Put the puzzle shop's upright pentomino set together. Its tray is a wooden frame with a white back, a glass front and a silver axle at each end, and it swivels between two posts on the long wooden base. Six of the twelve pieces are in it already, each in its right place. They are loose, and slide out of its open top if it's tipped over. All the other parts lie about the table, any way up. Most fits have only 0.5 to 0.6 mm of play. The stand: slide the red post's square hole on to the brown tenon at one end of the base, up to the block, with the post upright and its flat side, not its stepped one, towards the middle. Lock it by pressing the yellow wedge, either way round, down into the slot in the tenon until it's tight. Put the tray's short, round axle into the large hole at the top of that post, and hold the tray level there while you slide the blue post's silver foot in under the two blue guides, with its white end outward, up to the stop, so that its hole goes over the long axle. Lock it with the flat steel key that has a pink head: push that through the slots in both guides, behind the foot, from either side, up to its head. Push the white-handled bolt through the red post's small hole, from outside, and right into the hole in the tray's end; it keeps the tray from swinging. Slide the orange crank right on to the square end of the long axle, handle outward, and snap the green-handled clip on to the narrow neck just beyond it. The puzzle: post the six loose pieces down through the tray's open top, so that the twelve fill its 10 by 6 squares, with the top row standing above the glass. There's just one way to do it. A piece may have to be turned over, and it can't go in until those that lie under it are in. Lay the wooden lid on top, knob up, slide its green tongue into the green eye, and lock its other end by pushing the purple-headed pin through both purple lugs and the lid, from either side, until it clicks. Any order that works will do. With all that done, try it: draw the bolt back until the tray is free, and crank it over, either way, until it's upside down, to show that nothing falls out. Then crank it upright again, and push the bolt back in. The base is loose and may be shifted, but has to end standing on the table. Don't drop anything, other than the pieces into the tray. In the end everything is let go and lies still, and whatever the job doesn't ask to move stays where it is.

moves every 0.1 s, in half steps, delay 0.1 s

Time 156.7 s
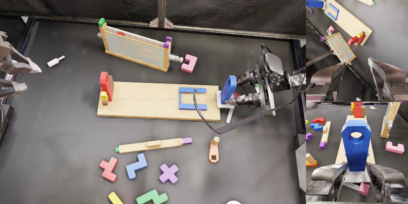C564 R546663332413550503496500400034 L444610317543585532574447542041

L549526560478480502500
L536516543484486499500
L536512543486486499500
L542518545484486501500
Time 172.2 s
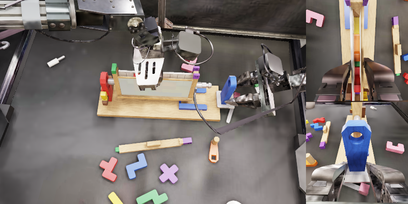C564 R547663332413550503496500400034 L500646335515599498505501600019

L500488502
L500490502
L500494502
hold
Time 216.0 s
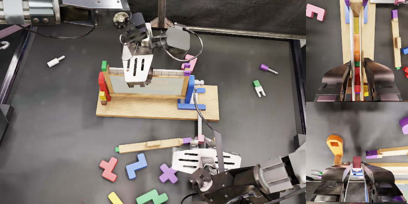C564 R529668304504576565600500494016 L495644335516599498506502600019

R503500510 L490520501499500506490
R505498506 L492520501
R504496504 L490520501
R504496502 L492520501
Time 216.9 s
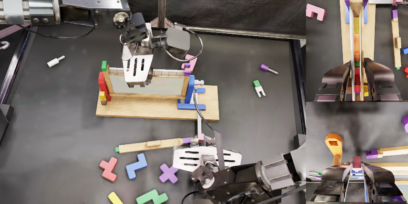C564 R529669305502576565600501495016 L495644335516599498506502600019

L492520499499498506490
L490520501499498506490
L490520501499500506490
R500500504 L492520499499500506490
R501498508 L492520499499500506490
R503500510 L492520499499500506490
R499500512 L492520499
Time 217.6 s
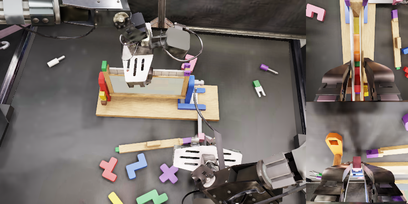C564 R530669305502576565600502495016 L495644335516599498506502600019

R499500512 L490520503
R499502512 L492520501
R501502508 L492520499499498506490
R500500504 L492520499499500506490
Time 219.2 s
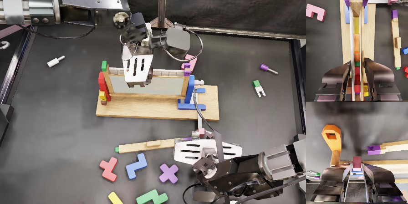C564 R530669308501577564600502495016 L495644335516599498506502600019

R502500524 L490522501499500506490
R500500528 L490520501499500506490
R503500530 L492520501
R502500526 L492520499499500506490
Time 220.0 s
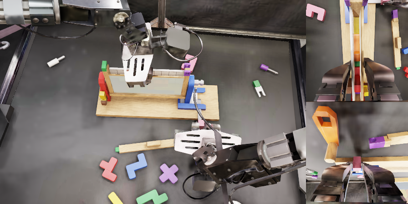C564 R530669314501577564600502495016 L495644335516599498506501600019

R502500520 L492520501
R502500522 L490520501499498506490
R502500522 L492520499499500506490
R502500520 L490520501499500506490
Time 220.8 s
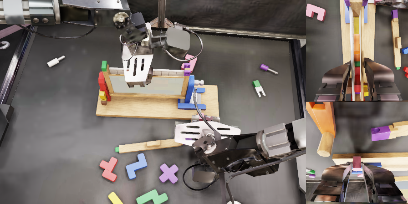C564 R530669319501577564600502495016 L495644335516599498506501600019

R502498522 L492520499499500506490
R502498528 L492520499
R500498528 L492520499499500506490
R502498526 L492522499499500506490
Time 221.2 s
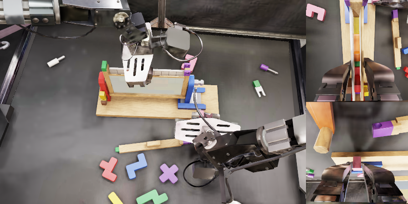C564 R530669322501577564600502496016 L495644335516599498506501600019

R502496524502504500490 L492520499499500506490
R504496524 L492520499499500506490
R504498518 L492520499
R503496516 L492520499499500506490
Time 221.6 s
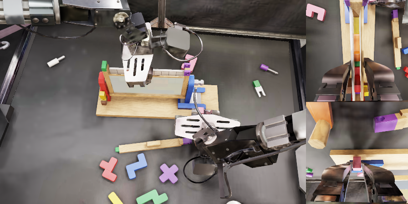C564 R530669323501577564600502496016 L495644335516599498506501600019

R503496516 L490520501499500506490
R503498514 L492520499
R503498514 L492522499499500506490
R503496514 L492520499
R501496512 L490522499499500506490
R503498510 L492520499499500506490
R503498510 L492520499499500506490
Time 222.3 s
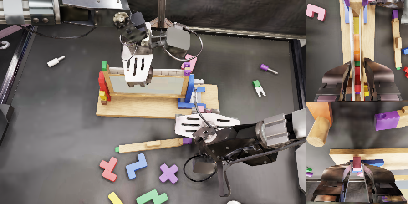C564 R531669324501577564600502496016 L495644336517599498505501600019

R501498508 L490522497497500506490
R501498506 L490522497497500506490
R500496504 L490522497499500506490
R500498504 L492520497499500506490
R500498504 L492520495499500506490
R500498502504500502490 L490522495497500506490
R498500500506500503490 L490520497499500506490
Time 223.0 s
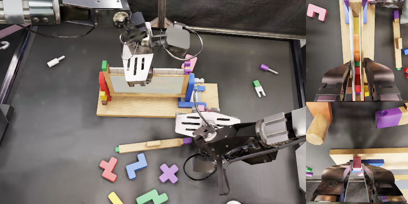C564 R531669325502577564600502495016 L495644336517599498505501600019

R499498506506500503490 L490520495499502506490
R501498510 L490520495499502506490
R503498510 L490522495497500506490
R501498506 L490520495497500506490
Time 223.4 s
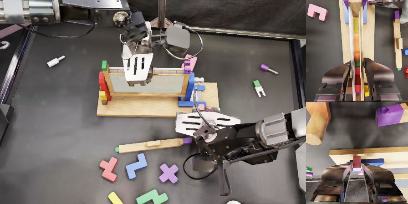C564 R531669325501576565600503495016 L495644336517599498505501600019

R501498506 L490520495497502508490
L490520495499502506490
L492520495499502506490
L489520493497502508490
L490520495497502508490
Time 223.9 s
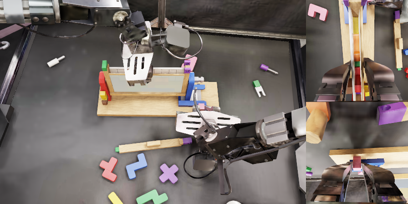C564 R531669326501575566600503495016 L495644336517599498504501600019

L491520493499502506490
L491520493497502506490
L489522493497502508490
L489520493497502506490
L489522493499502508490
L491520493497502506490
L496510496498500504514
R500498500 L498502500500500500511
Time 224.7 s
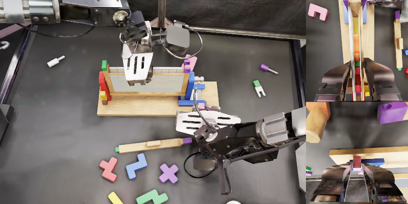C564 R531669326501575566600503495016 L495644337517599498504501600019

L500500500500500500509
L504496500
R499504492 L500474498
R499504494498500500490 L498456498
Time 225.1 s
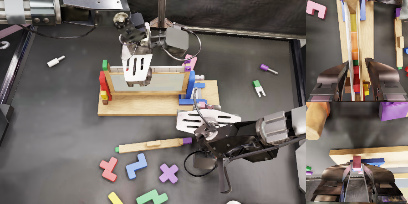C564 R532668327501575566600503495016 L493646336514599498505502600028

R501508492 L498444500
R501508492 L506446501501500492500
R499506492 L508448501501500492500
R499506494 L508450501501500492500
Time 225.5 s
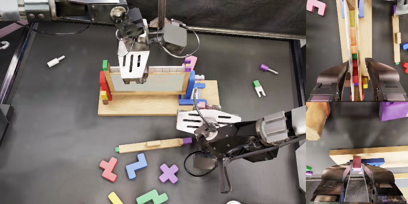C564 R532668327501575566600503495016 L492642336513599497505502600028

R499506492 L510448503501500492500
R499506492 L510452501501500492500
R499506492 L508456501501498492500
R501506494 L508456503501500492500
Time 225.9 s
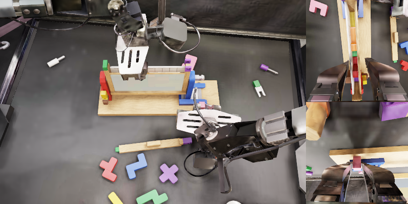C564 R532668327501575566600503495016 L491637336513599497505502600028

R501508492 L508456501501500494500
R501506494 L508458503501498494500
R500504496 L510464503501500492500
R502506496 L510468503501500492500
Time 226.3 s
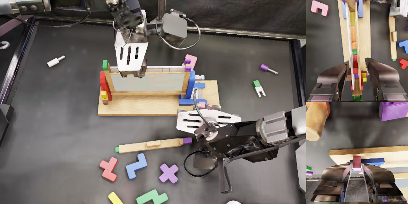C564 R532669327501575566600504494016 L491635336513599498505502600028

R500504496 L510472501501498492500
R502504498 L508474503501498492500
R502504498 L510474503501498492500
R502504498 L510476501501500494500
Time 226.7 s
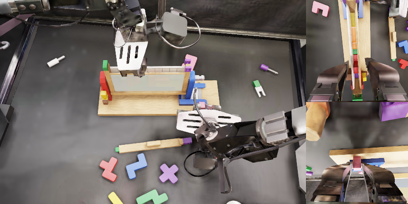C564 R532669327501575566600504494016 L491634336514599498505502600028

R502504498 L508482501
R500504498 L504490500
R500504498 L502494500
R500504498 L502494500
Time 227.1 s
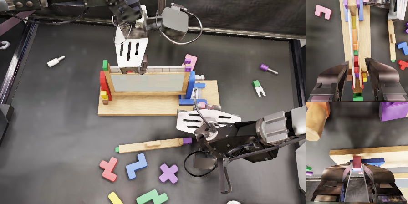C564 R532669327501575566600503495016 L492632336516599498505501600028

R502504498
hold
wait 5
L475486510500492500508
L451470518500484498508
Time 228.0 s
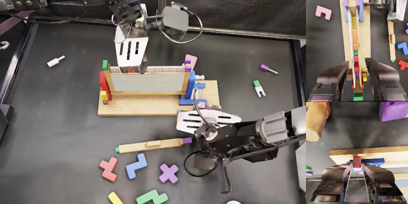C564 R532669327501575566600503495016 L492630336517599499504501600031

R502504498 L430466526500478500505
R502502498 L442482525498484504500
L438498524498484504500
L428508524498482504500
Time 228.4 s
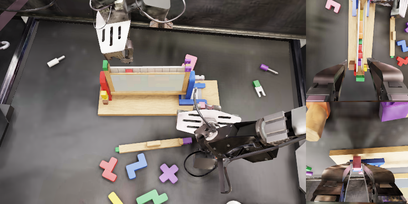C564 R532669327501575566600503495016 L484624340519598500495501600036

L416506529500480504500
L434508526500484504500
L434512524498484504500
R502504498 L428516524498482504500
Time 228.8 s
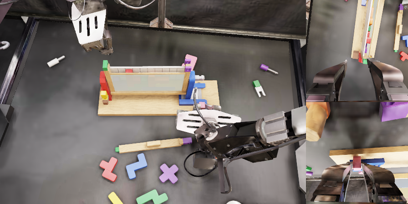C564 R532669327501575566600503495016 L472622344519598503485500599036

L416516531498478504500
L434518526499484506500
L434520524499484506500
L428524522497484506500
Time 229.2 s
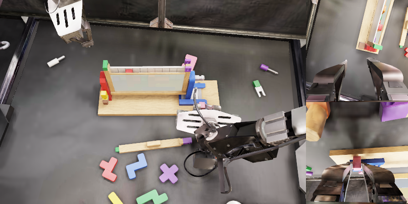C564 R532669327501575566600503495016 L460621348519598505475500597036

L414524530496480504500
L434522524498484504500
L436528522499484506500
L430534522497484506500
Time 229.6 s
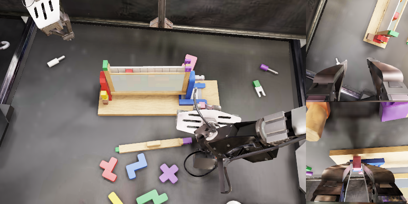C564 R532669327501575566600503495016 L449621352519598507465500594036

L418538527497482506500
L436534524497486506500
L439544517497488506500
L437554518496486504500
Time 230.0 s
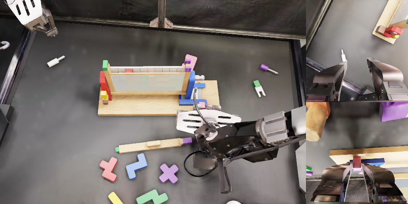C564 R532669327501575566600503495016 L438623357518598509456500590036

L427562520494482505500
L441554517495486506500
R502502498 L453566512495490506500
L459582508494492505500
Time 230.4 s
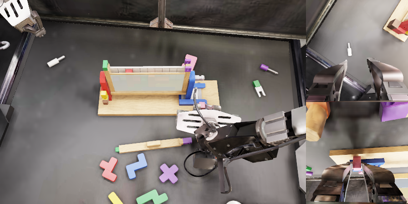C564 R532669327501575566600503495016 L428630361517598511448499585036

L457596510494490505500
L464576507494492505500
R504504498 L472582500495494506500
L474596498493496507500
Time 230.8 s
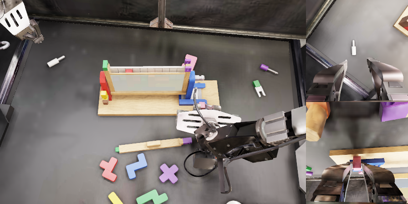C564 R532669327501575566600503495016 L423639363517598513444499583036

L472604498493494507500
L474588496493494507500
L482578496492496505500
L487574493492500505500
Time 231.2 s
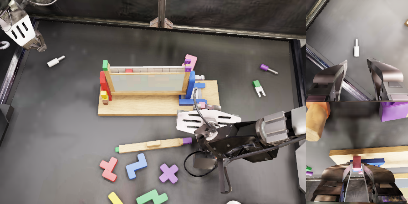C564 R532669327501575566600503495016 L421651364517598514441499581036

L489570493492498505500
L487564491493498507500
L485556489491500507500
L487550487491500507500
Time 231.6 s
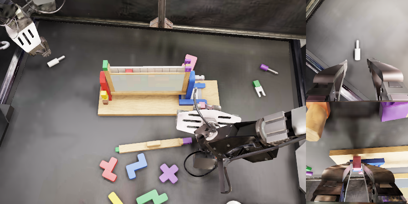C564 R532669327501575566600503495016 L421658365517598514441499581036

L485546487493500507500
L487544487492500505500
L485546487493498507500
L485546485493498507500
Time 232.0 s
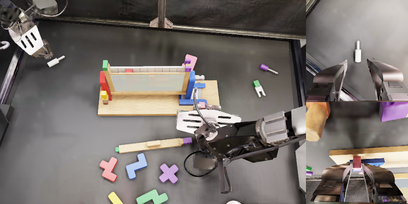C564 R532669327501575566600503495016 L421660366517598514441499581036

L485540485493500507500
L486532483492500505500
L484528483490500505500
L486528483491500507500
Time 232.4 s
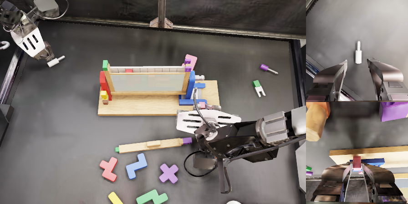C564 R532669327501575566600503495016 L421662366517598514441499580036

L484528483493500507500
L487526485493500507500
L491518489494500505500
L493512493
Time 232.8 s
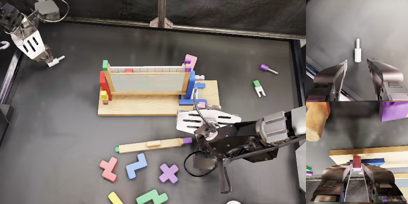C564 R532669327501575566600503495016 L420665365515598511441500581036

L494508495
hold
hold
hold
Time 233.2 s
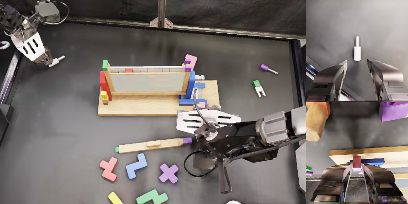C564 R532669327501575566600503495016 L419666364514599510441500580036

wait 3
L502512502
L504522504
L504526504
L504516502
L504514500
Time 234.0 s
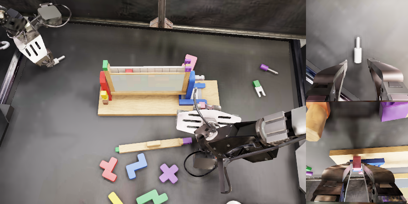C564 R532669327501575566600503495016 L419669365513599510440500580036

L504516502
L504516502
L506516501
L504516500
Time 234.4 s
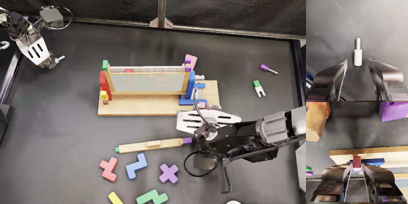C564 R532669327501575566600503495016 L420672365513599510440500580036

L504514500
L504508500
L504502498
hold
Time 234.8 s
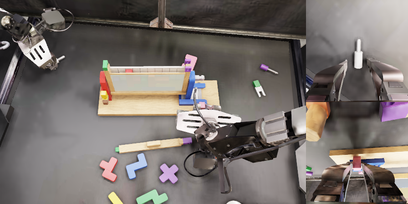C564 R532669327501575566600503495016 L420674365513599510440500580036

hold
L502500498500502498464
L502500500500502498464
L502500500500500500478
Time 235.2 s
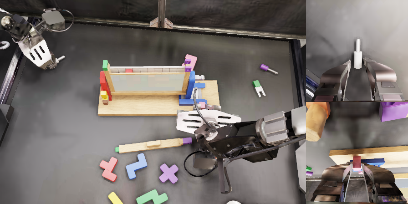C564 R532669327501575566600503495016 L420674365514598510441500580013

L502498502500500500488
L500500500500500500488
L500500500500500500488
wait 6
L500474500
L500448502
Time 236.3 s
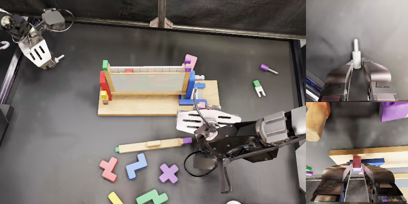C564 R532669327501575566600503495016 L420673364514599509441501580013

L502428504
L507420509
L507444509
L507468509
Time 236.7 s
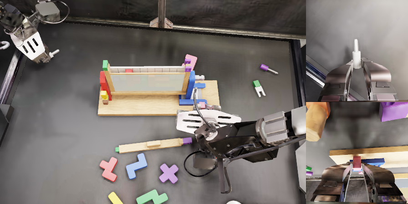C564 R532669327501575566600503495016 L419663364513599509440501580013

L509484509
L509488511
L509488509
L509488509
